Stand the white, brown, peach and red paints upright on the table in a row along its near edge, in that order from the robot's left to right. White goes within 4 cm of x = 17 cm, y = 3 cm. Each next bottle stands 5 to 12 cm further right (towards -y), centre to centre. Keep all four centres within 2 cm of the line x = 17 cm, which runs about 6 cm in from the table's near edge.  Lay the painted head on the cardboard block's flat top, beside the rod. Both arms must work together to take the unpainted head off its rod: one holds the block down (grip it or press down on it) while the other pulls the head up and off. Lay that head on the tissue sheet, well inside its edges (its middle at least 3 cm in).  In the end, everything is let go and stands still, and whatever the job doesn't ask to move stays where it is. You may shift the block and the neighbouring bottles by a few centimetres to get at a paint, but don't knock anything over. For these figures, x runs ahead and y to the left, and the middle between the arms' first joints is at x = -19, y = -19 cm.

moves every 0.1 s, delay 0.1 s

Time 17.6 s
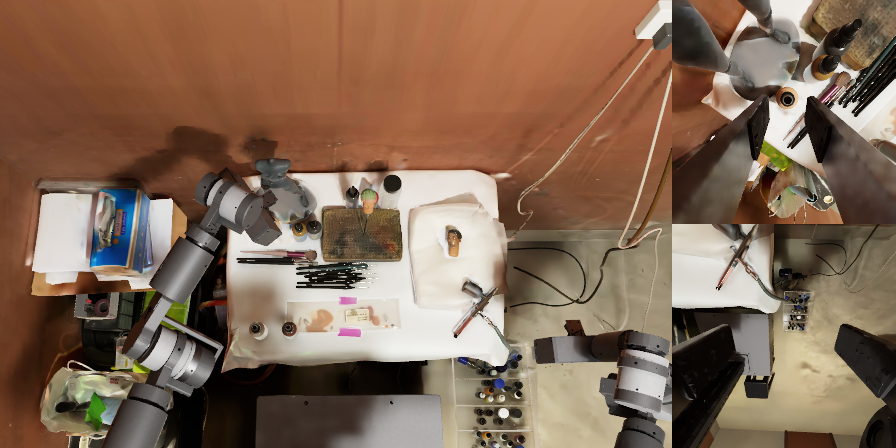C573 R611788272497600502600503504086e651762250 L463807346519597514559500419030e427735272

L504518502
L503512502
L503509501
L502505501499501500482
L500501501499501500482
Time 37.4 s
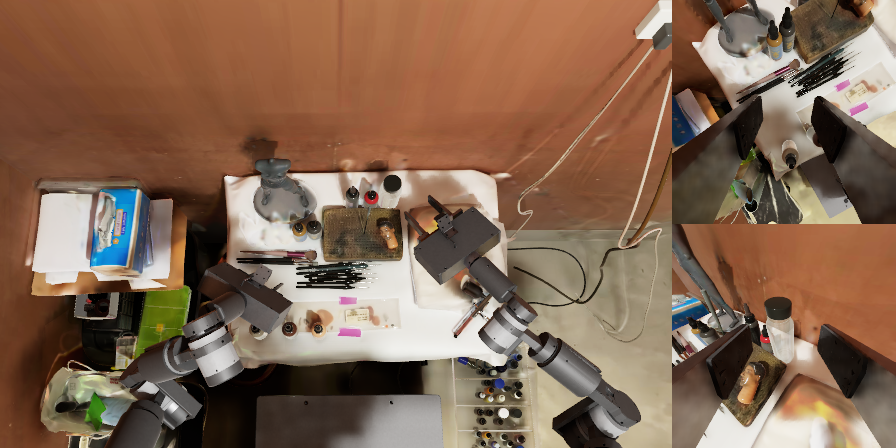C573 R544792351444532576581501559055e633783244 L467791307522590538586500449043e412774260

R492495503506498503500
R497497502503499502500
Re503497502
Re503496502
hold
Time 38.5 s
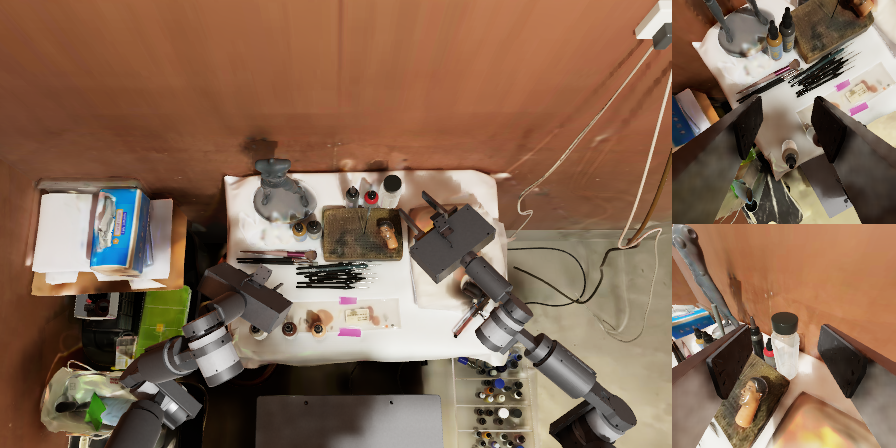C573 R542792352442527577580500560055e630784244 L467791307522590538586500449043e412774260

R486506518
R483507523
R483505521
R486504517
R489503512
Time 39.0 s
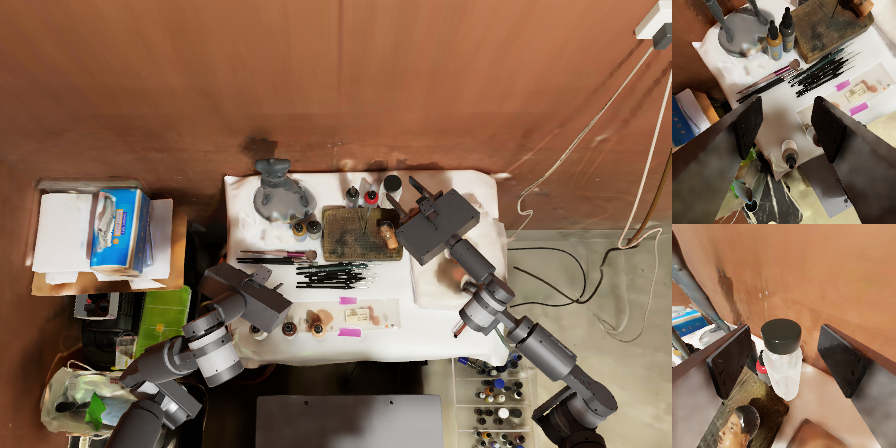C573 R534795363442527577580500560055e622782250 L467791307522590538586500449043e412774260

R492502508
R496501504500500500477
R499500501500500500477
R500500500500500500492
R500500500500500500493
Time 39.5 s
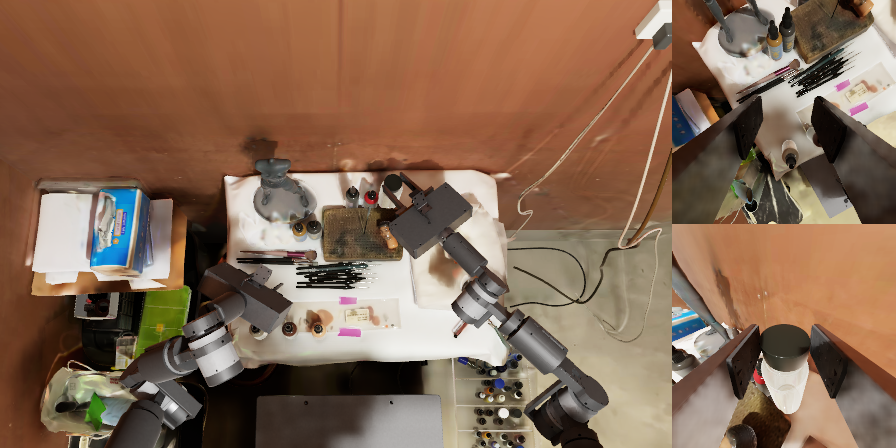C573 R532796365442527577580500560040e619780252 L467791307522590538586500449043e412774260

R500500500500500500493
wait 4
R504496503
R507493506
R511496508
R512500509
R509503507
R505505503
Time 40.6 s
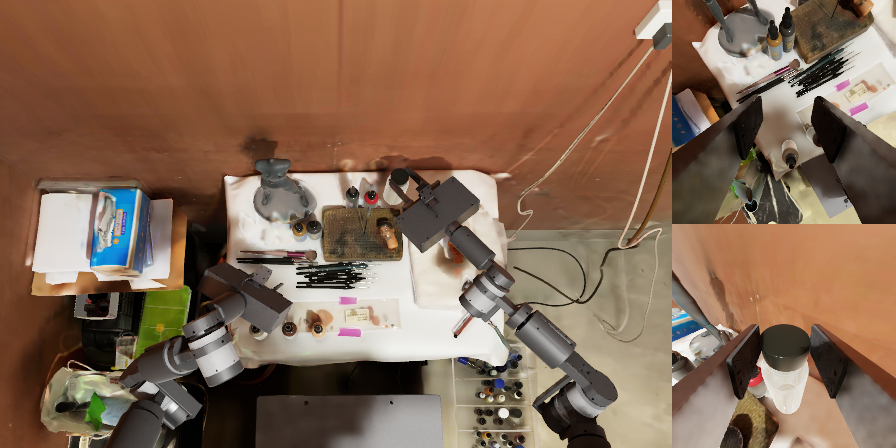C573 R537795368442527577580500561040e622777254 L467791307522590538586500449043e412774260

R502504501500500500515
R501501500500500500515
R500500500500500500505
hold
hold
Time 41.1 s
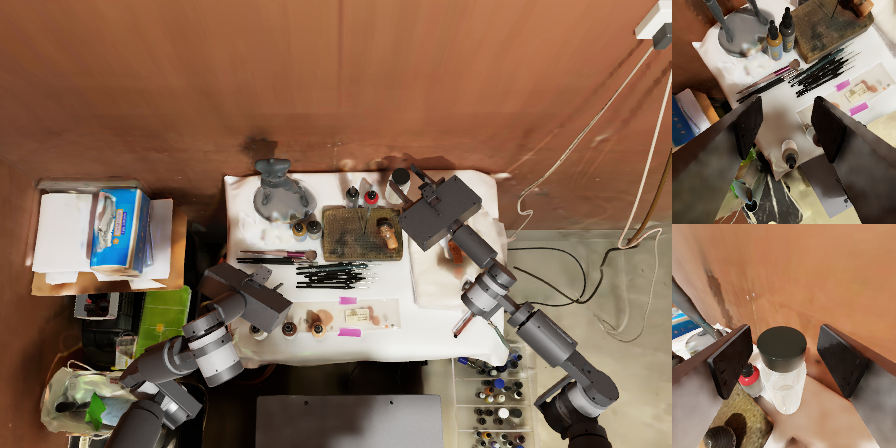C573 R537796369442526577580500560055e623777253 L467791307522590538586500449043e412774260

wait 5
R505499494
R509499488
R515499480
R520499474
R506509474500500500489
R492521475500500500489
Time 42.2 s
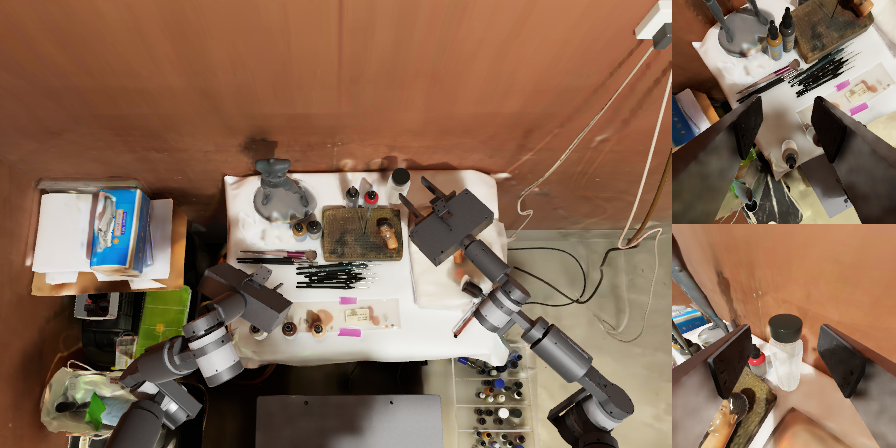C573 R544796359442526577580499560047e628783246 L467791307522590538586500449043e412774260

R480527477499500500484
R475529480499500500486
R476524493500500500492
R480519506500500500495
R486512509e484499507
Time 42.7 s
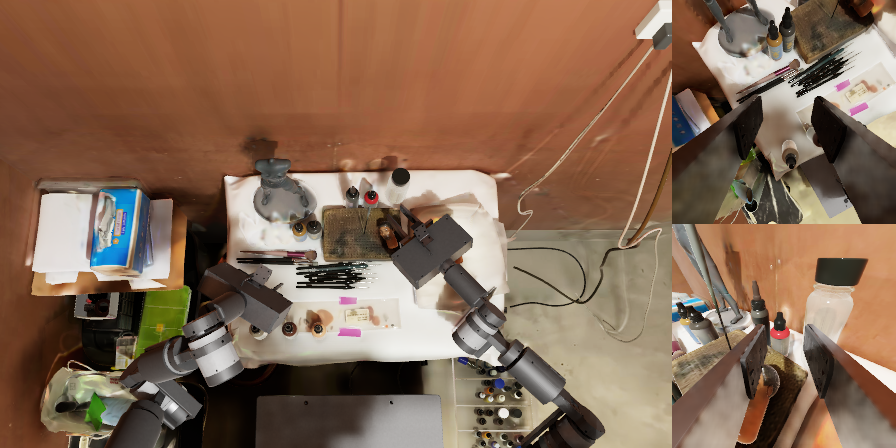C573 R534809352442527577580499560029e620792238 L467791307522590538586500449043e412774260

R491506508
R496502505
hold
hold
hold
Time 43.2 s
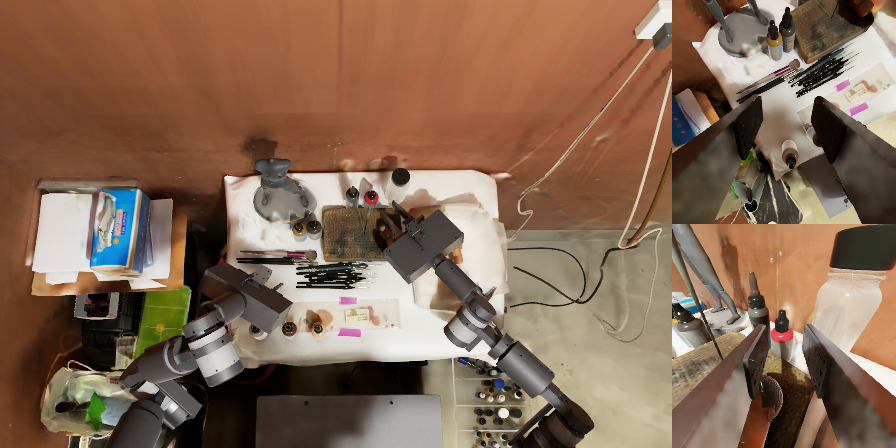C573 R531811354442527577580500560028e614791241 L467791307522590538586500449043e412774260

hold
R495502505
R490504509
R487503512
R486503515
R488501514
R491500512
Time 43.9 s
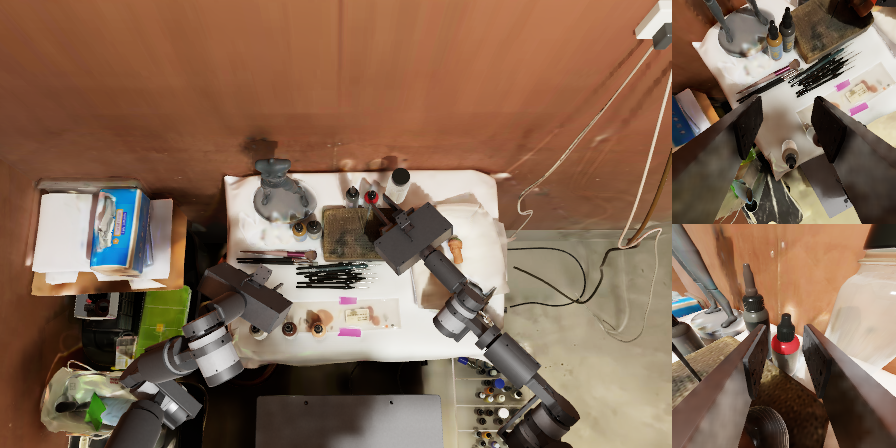C573 R525814360442527577580499560028e607789244 L467791307522590538586500449043e412774260

R492499509
R493498508
R497499504500500501484
R499500501500500501484
R500500500500500500493
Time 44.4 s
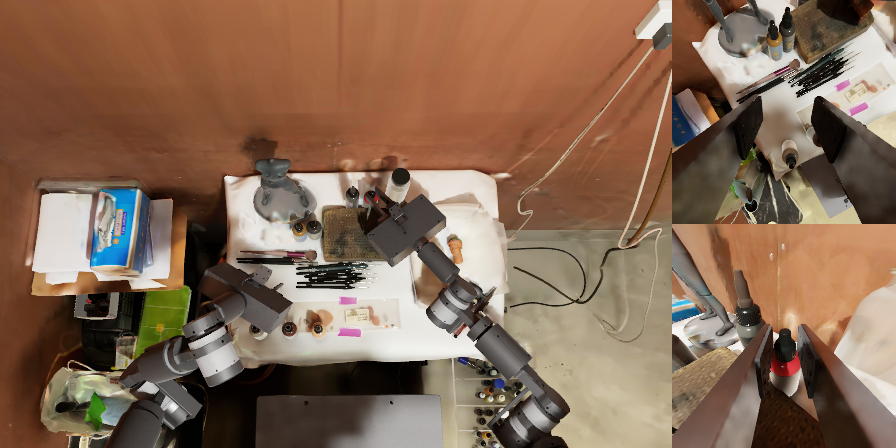C573 R522813364442527577580500561019e602787247 L467791307522590538586500449043e412774260

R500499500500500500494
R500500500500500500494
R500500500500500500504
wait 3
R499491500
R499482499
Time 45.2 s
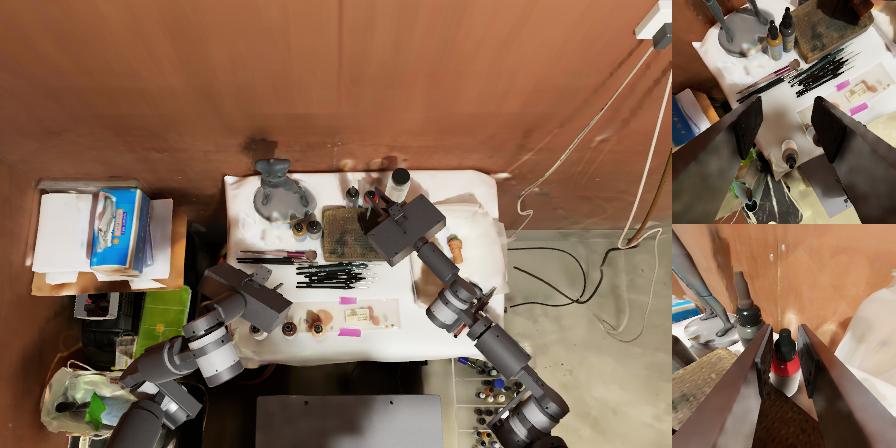C573 R522812364442527577580500560019e604786248 L467791307522590538586500449043e412774260

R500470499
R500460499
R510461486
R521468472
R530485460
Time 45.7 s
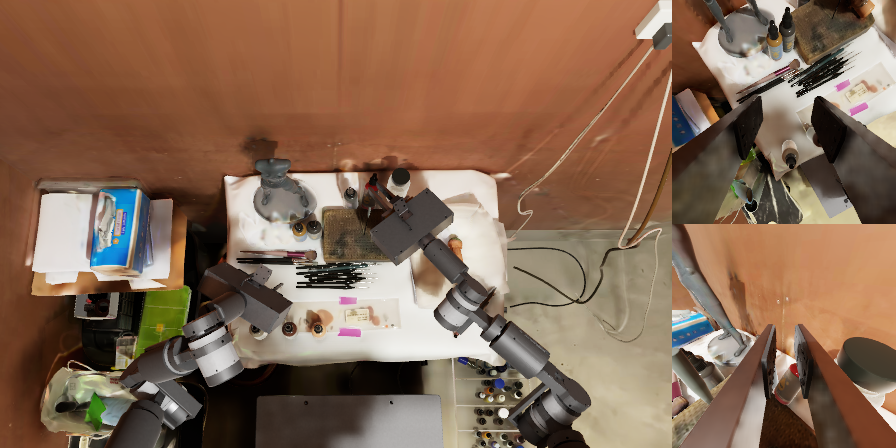C573 R523793359441525577579500561013e613784250 L467791307522590538586500449043e412774260

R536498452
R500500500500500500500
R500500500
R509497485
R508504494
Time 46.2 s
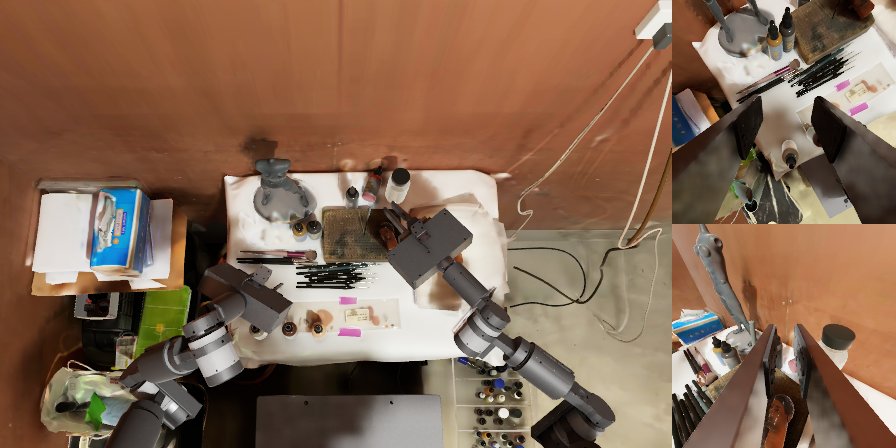C573 R533793347441527577579500561013e624787243 L467791307522590538586500449043e412774260

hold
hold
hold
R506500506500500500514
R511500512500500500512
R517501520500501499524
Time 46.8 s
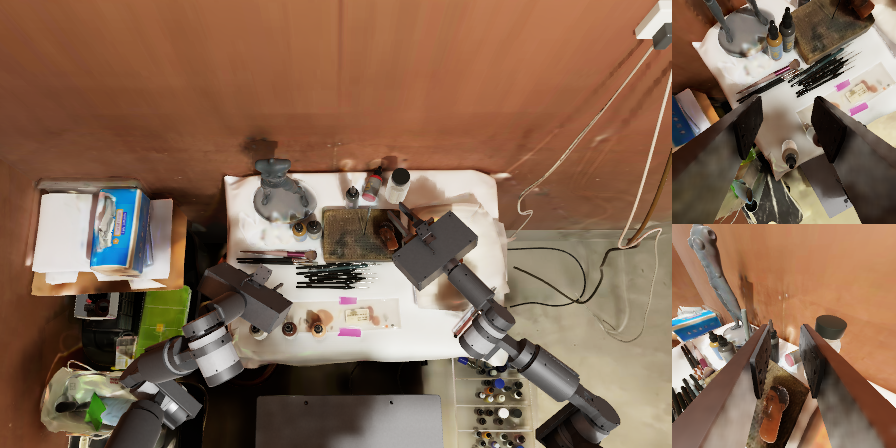C573 R534792348441526576579500561024e626787243 L467791307522590538586500449043e412774260

R522502526499501499522
R512504529499500500515
R502506531500500500509
R493504526
R490504520
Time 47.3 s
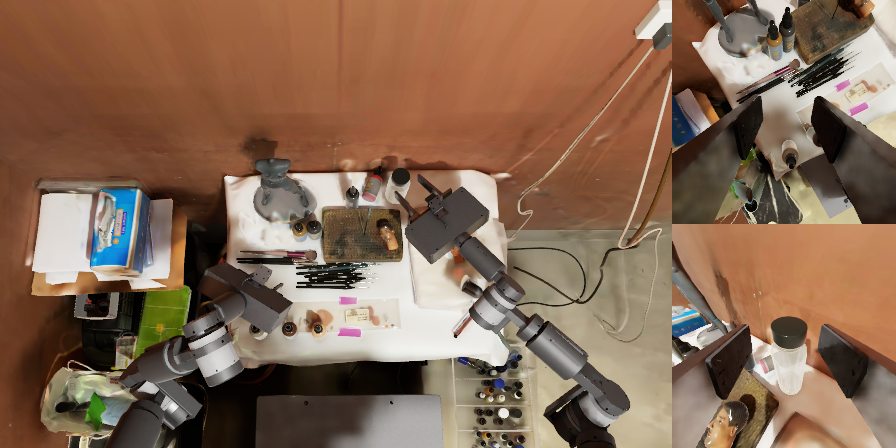C573 R540795364442527577580500560056e627779251 L467791307522590538586500449043e412774260

R491504514
R493502509
R495500504500500500477
R498500501500500500477
R500500500500500500492
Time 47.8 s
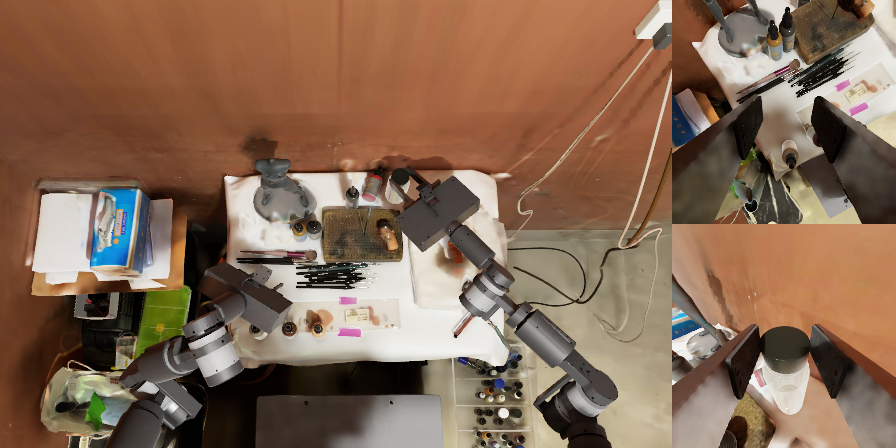C573 R536796368442527577580500560040e622777255 L467791307522590538586500449043e412774260

R500500500500500500493
R500500500500500500493
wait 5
R502498503
R505495506
R504499505
R503504504
R501503502500500500515
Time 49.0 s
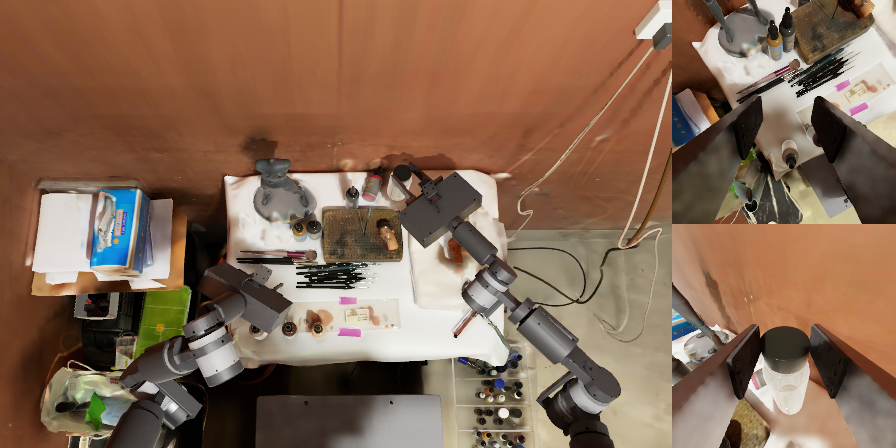C573 R538796371442527577580500560040e622775256 L467791307522590538586500449043e412774260

R500501500500500500515
R500500500500500500505
hold
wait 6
R506499492
R511499485
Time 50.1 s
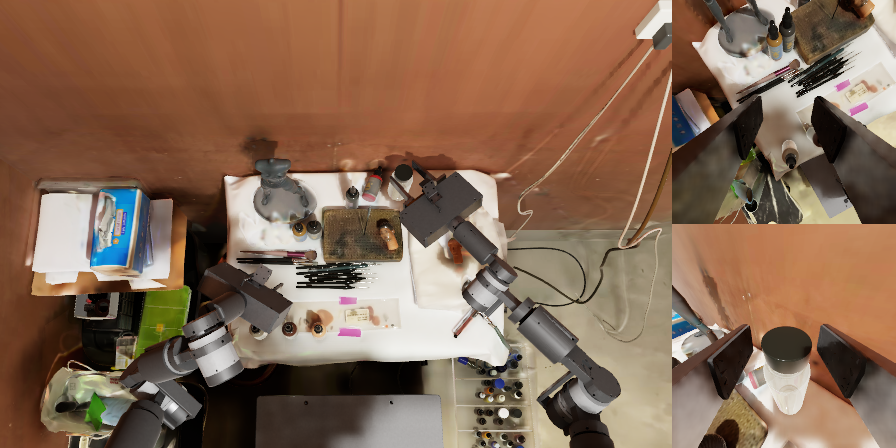C573 R538795370442527577580500561054e623776255 L467791307522590538586500449043e412774260

R518499476499501502500
R524499469497502503500
R517501476486507514500
R509501483477513525500
R503501486474514528500
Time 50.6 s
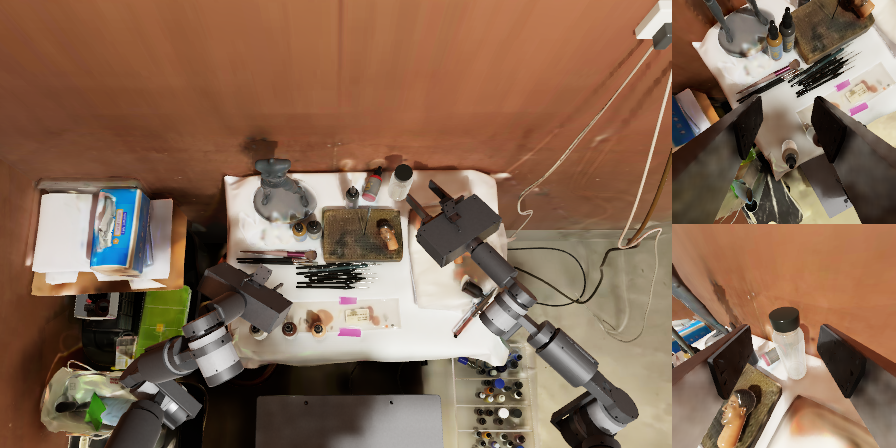C573 R547794358444529577583521552054e631782246 L467791307522590538586500449043e412774260

R501501488473514529500e484514492
R500501491473515530500
R498502491474516530500
R497502492474517530500
R495502494475517529500
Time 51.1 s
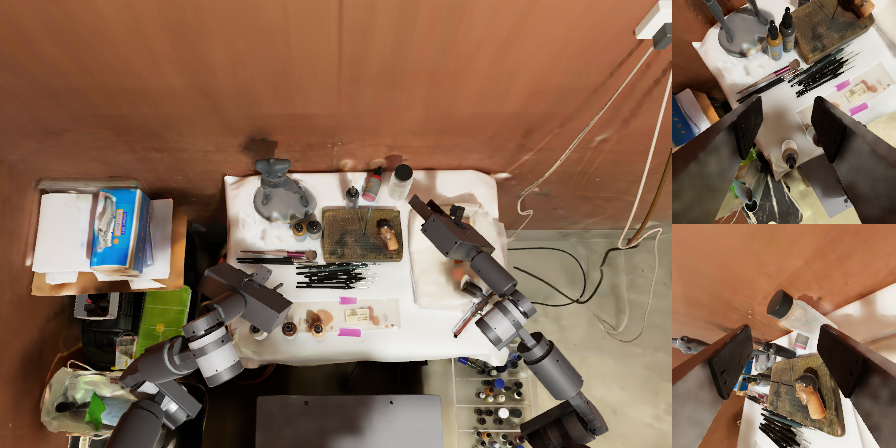C573 R547795352448538576561579502054e620791240 L467791307522590538586500449043e412774260

R495502495476518529500
R494501496476519529500
R494503497476520529500
R494503497476521529500
R493502498477521528500e480496503
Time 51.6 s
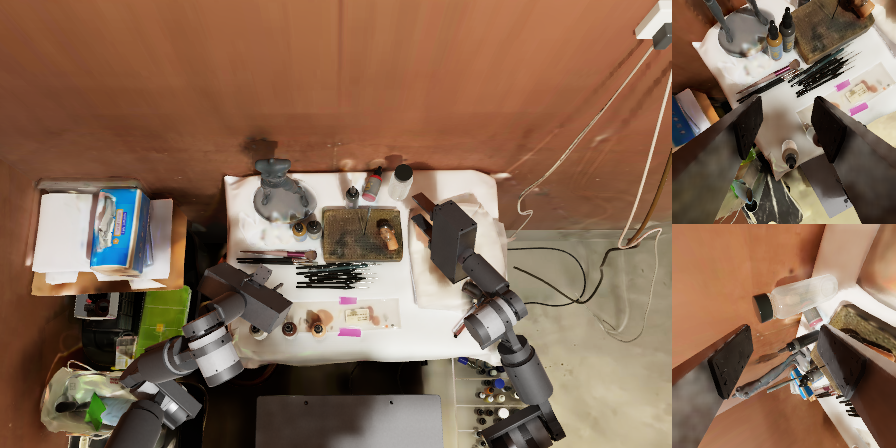C573 R544797350453547574494583444054e600794238 L467791307522590538586500449043e412774260

R493502499477521528500e486494506
R494503500478521527500
R492502500478522528500
R492502500477522528500e485492507
R492502501478522528500e493491509
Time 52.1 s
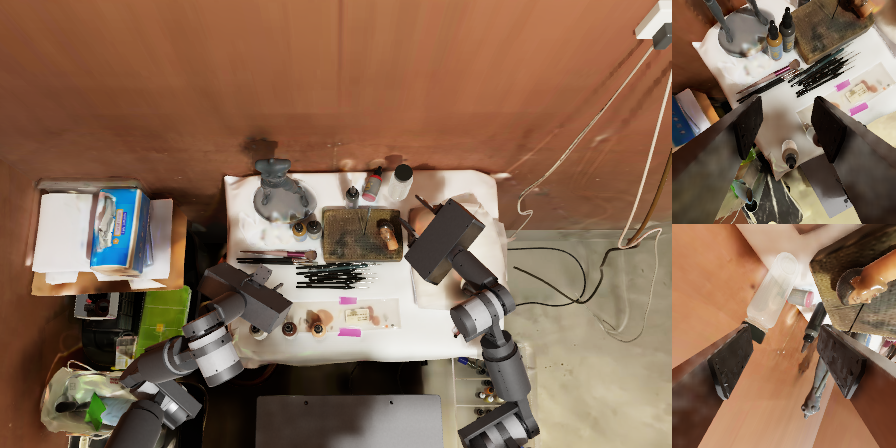C573 R540798349456556570433531433054e589791239 L467791307522590538586500449043e412774260

R493503503479523527500
R491503504479524527500
R489503506479525527494
R489502509480526526494e504488515
R489502510481527525494
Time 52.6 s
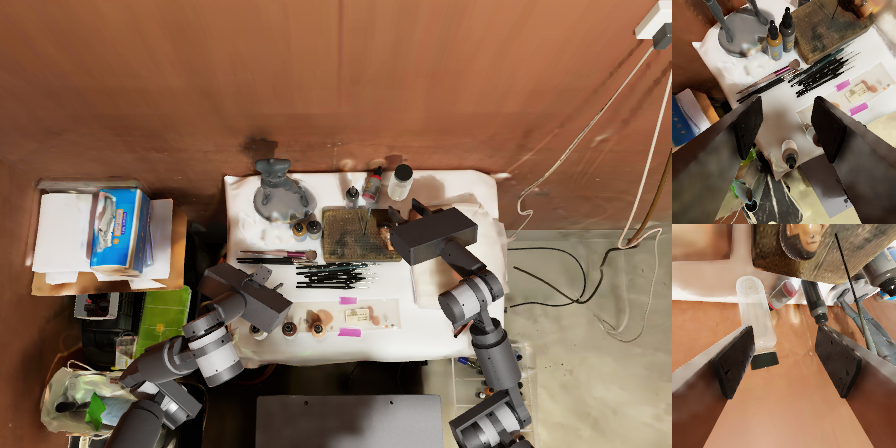C573 R535800352458563566409466475049e584785245 L467791307522590538586500449043e412774260

R491503511481527524500
R489504510482524522500e502484516
R489505511484521520500
R490513514491513512500
R489519515496506506500
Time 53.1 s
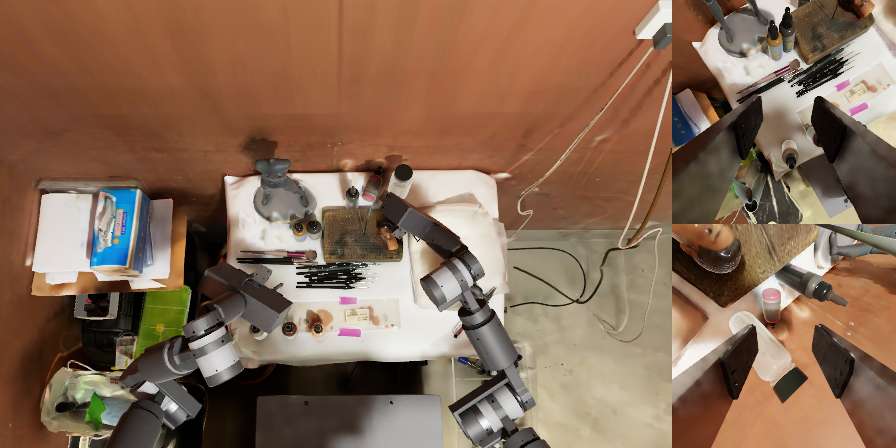C573 R531804358462567563427436524045e585779252 L467791307522590538586500449043e412774260

R491521514498502502500e506491509
R492520513e506490509
R494517511
R495515509
R495512508
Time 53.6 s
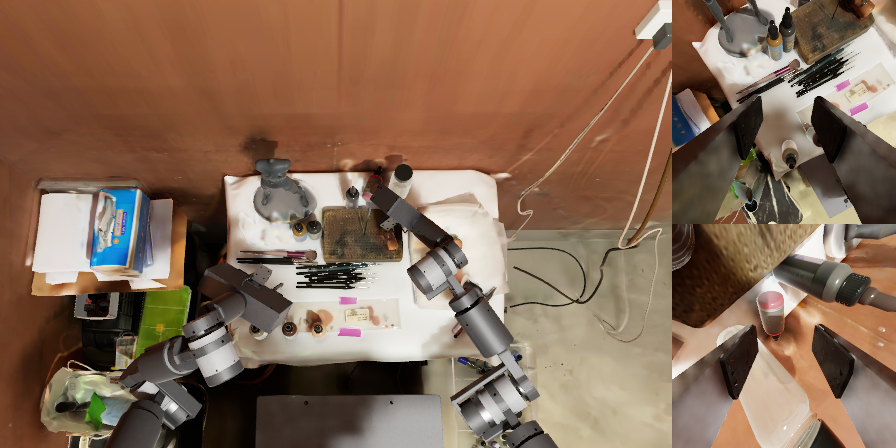C573 R527815365462568562430435529045e585773256 L467791307522590538586500449043e412774260

R495510506e503492506
R497505503e505495504
R502501502
hold
hold
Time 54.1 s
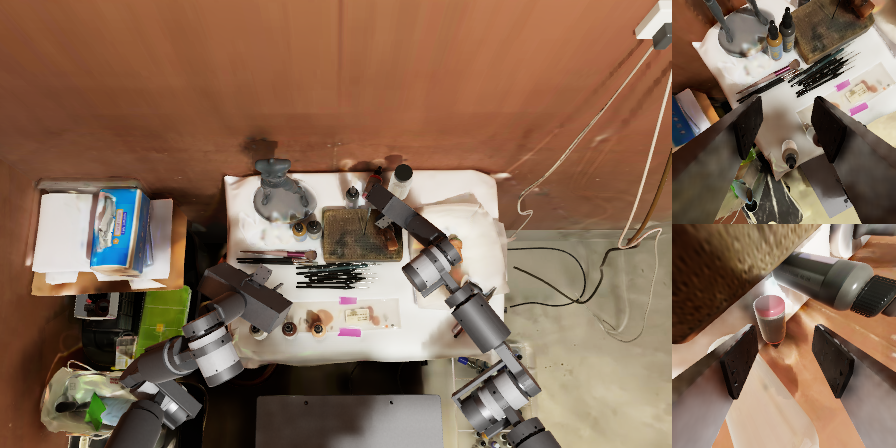C573 R525818366462568562430435528045e585770257 L467791307522590538586500449043e412774260

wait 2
R499505501500500500495
R498510503501500500495
R498512503
R497513503
R497511503
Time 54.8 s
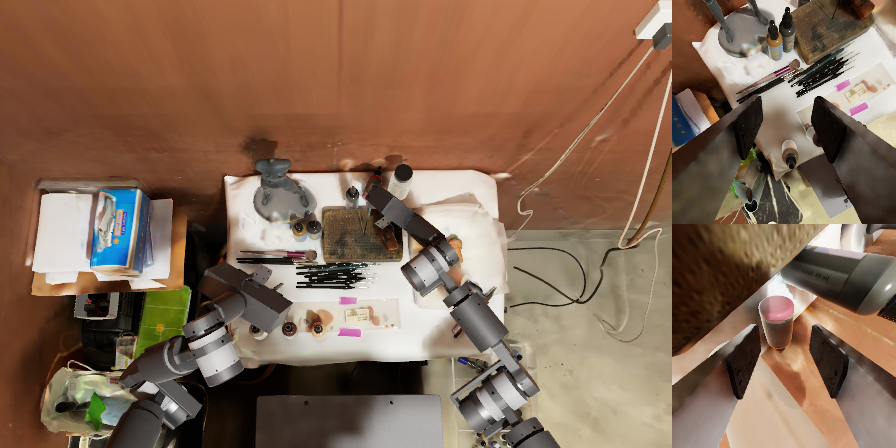C573 R525823368462568563430434528041e583769258 L467791307522590538586500449043e412774260

R498508503
R499507503
R499505502
R499502501
hold
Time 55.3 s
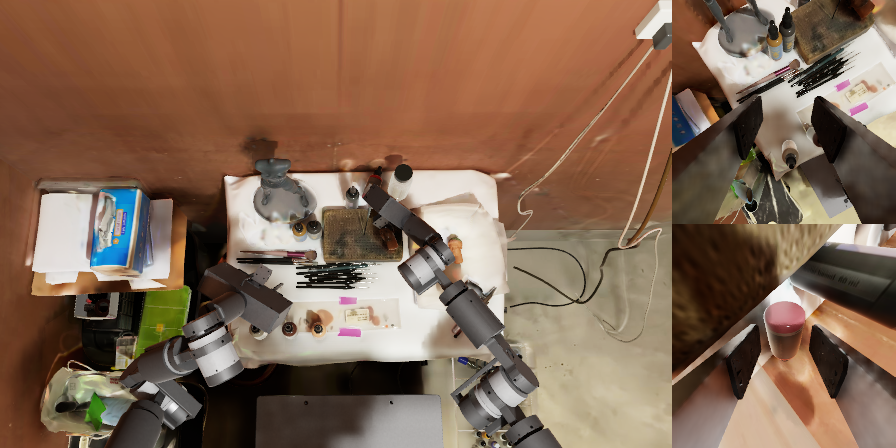C573 R524826369462567563430434528041e582765259 L467791307522590538586500449043e412774260

hold
hold
R499501501
R497503502
R497502502500499500495
